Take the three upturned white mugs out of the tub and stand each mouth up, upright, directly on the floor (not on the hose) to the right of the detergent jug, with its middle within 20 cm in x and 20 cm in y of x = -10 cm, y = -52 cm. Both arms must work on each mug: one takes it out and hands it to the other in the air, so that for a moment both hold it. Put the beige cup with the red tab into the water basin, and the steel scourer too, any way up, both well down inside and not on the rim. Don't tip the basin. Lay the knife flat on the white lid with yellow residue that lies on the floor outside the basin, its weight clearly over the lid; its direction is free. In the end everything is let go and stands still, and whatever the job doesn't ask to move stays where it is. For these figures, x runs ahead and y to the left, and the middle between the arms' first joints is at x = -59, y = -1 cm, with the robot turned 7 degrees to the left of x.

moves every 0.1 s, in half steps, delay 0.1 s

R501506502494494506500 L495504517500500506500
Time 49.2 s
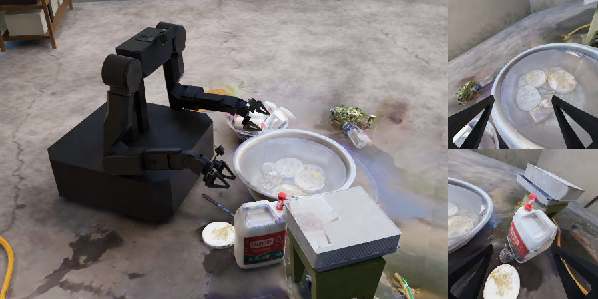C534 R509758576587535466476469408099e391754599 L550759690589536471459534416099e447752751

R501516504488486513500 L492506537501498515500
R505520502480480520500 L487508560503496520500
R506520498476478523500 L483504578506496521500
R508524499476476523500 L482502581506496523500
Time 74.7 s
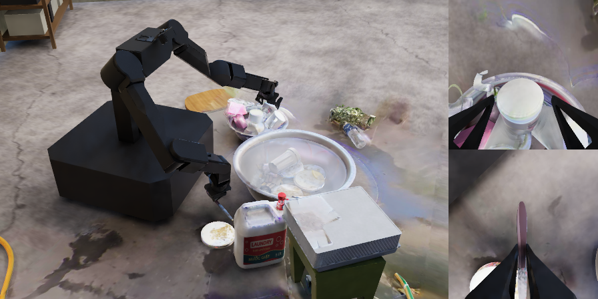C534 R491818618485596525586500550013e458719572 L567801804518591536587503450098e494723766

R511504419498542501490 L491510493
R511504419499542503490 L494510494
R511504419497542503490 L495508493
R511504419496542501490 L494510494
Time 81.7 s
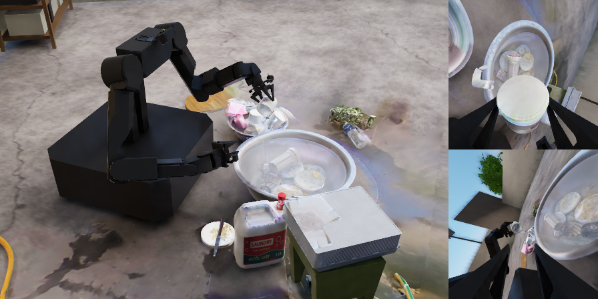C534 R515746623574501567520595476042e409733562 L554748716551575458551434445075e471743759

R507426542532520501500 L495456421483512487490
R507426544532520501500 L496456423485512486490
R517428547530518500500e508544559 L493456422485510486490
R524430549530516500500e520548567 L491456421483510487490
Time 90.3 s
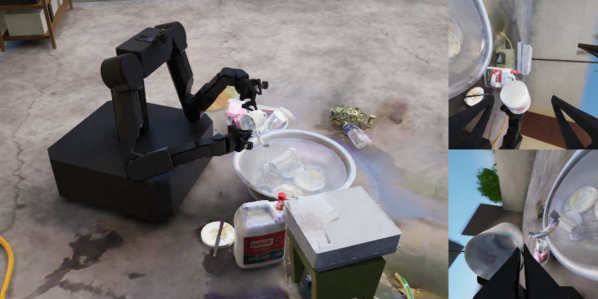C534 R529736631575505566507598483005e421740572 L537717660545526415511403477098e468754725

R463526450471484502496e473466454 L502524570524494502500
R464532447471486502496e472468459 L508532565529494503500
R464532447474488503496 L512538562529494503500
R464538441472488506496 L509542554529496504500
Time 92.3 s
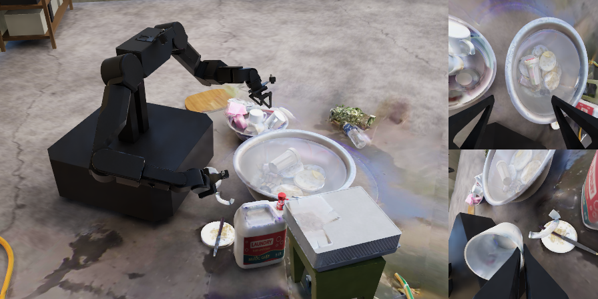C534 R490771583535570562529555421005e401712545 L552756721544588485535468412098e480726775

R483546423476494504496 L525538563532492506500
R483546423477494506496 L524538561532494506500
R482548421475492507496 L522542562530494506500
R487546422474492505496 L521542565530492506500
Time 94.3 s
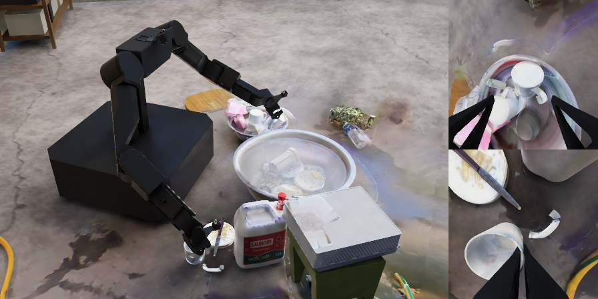C534 R480813536515598514556504418005e423713548 L568789770530578554546538420098e492723768

R503520497 L500508483
R503518497 L500508483
R503518497 L502506487
R501518497 L502502493
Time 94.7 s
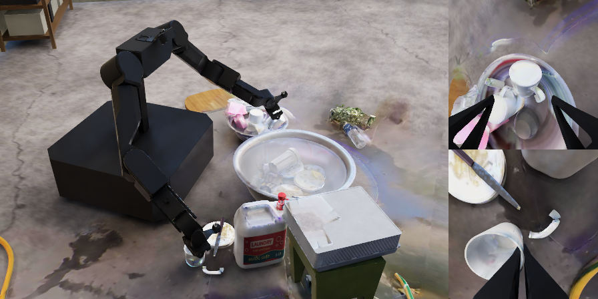C534 R480816535515598514556504417005e426715550 L568789768530579553546537419098e492723768

R501516497
R501510497
R503506497
R506502498
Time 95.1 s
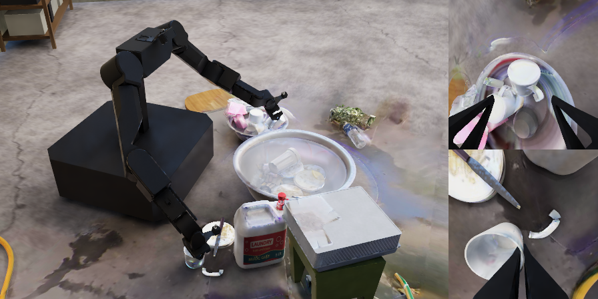C534 R479818535514598514556504417005e428715551 L568790768530579553546537419098e492723768

R506502500
R507502502
R507502502
R504502501
hold
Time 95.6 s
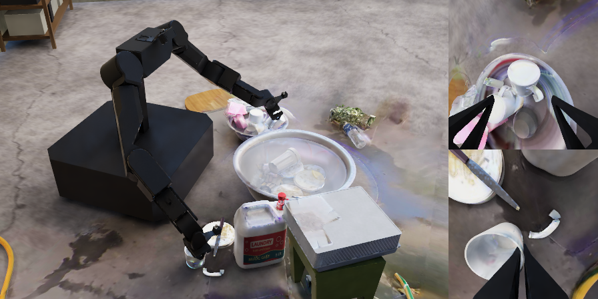C534 R480819536515598514556504417005e429715551 L568790768530579553546536419098e492723767

R497502497
hold
hold
hold
R498500501500500500540 L505514507
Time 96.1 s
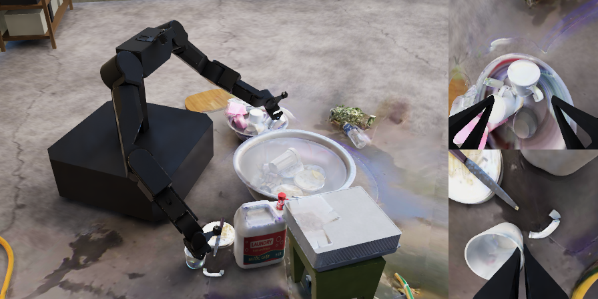C534 R480819535514598514555504417005e429715551 L568790768530579553546536419098e492723767

R498500501500500500540 L510528516
R501500502500500500532 L512544528
R501500502500500500512 L511550532501498504500
L504536528503496503500
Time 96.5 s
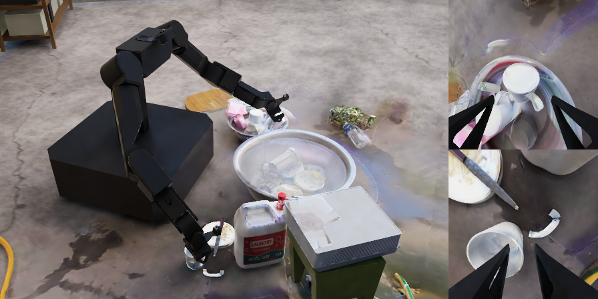C534 R480819535514598513555503417043e429715551 L571795770532579552545536418098e493725765

L501530527
L506530521
L505528520
L502526516
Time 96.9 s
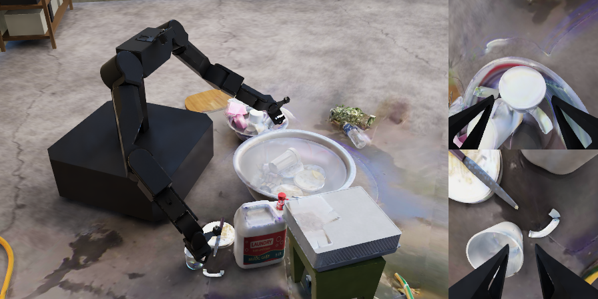C534 R480819535514598513555503417044e429715551 L573800774531579553545537419098e495725761

L498516513
L498514511
L503512509
L503514508
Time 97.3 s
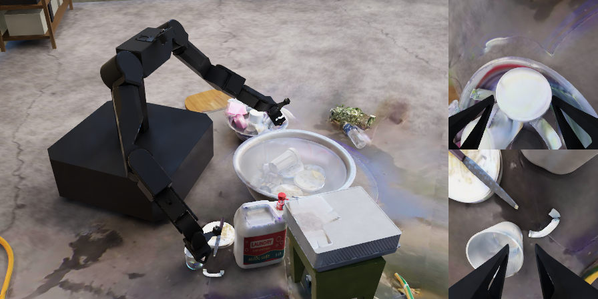C534 R480819535514598513555503417044e429715551 L573804777531579554546537419098e497726758

L503514508
L500516511
L499512509
L498506505
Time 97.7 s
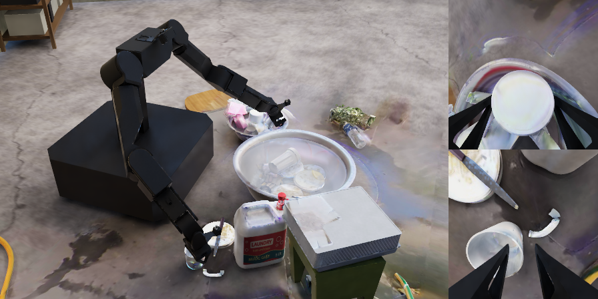C534 R480819535514598513555503417044e429715551 L575806778531579553546537419098e499725756

L498504501
hold
hold
hold
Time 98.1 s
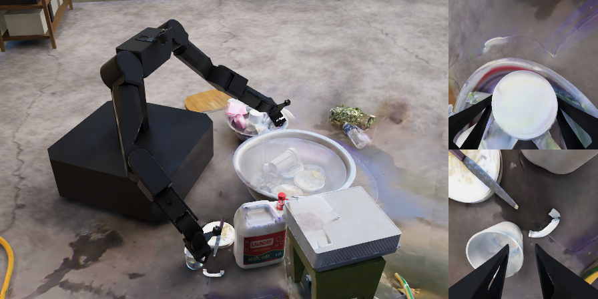C534 R480819535514598513555503417044e429715551 L574806779530579554546537419098e499725756

L497502499499500503460
L497502499499500503460
L499500503500500500460
L501500502500500500460
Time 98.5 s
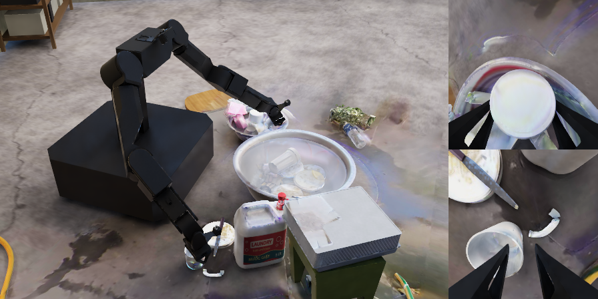C534 R480819535514598513555503417044e429715551 L574807778530579553546537419082e499725755

L498500501500500500460
L498500501500500500460
R500470500 L504484501
R500440500 L510468499
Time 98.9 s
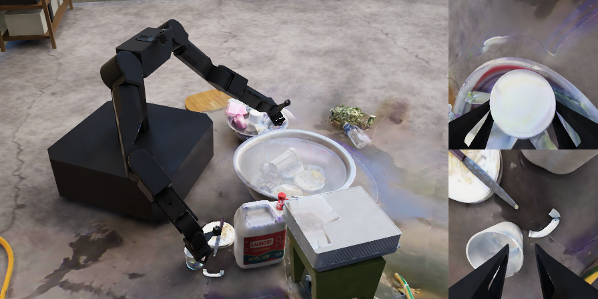C534 R480818535513598513555504416044e428715551 L574807778529579553546537419082e499725756

R509412514507502495500 L518438498
R513404529515508495500 L524412508503504497490
R533418563524512491500 L518400508504506494490
R538434578529514492500 L504408494499506496490
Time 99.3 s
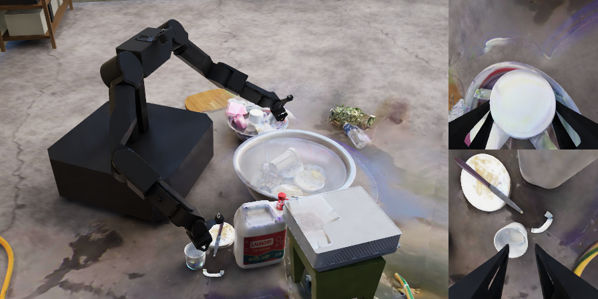C534 R482802539515597520548511413044e417712546 L576796776527581551548535419082e499722760

R530450572526514495500 L497436467492508496490
R523458564524514496500 L495454457490506495490
R519464553520512495500 L491470457489506498490
R518462549520512495500 L489474457487504498490
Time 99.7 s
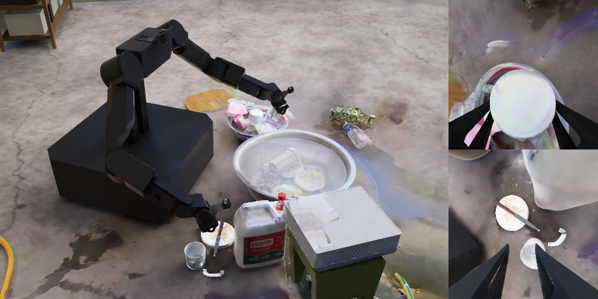C534 R489792553522590536538526411044e412714547 L576785770528584546547530417082e496719768

R517458553522514496500 L486472460485502499490
R512462547518510496500 L487474464487502498490
R509462550520510495500e474516509 L486476462487502498490
R510456552522516496500e470518511 L483476457483500500490
